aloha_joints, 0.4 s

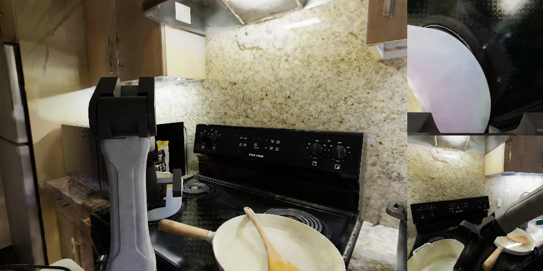R joints 51 103 68 -28 3 95, 238 355 58, 32 32 -89, -62 -64 -45, 34. Camera -139 -260 386, 74 65 -14, 66 -75 -3
[0.895, 1.790, 1.178, -0.492, 0.044, 1.651, 0.45]

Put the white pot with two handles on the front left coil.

[0.880, 1.836, 1.154, -0.358, 0.068, 1.682, 0.30]
